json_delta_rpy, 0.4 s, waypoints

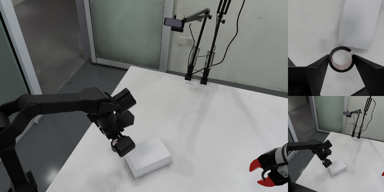R 287 -189 116, 20 -13 -97, -56 -83 0, 50. Camera -195 -447 809, 72 25 -65, 35 -94 3

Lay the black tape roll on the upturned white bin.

{"arm": {"position": {"x": 42.1, "y": -91.0, "z": -20.0}, "rotation": {"roll": 0.0, "pitch": 0.1, "yaw": -7.1}, "grip": 0.35}}
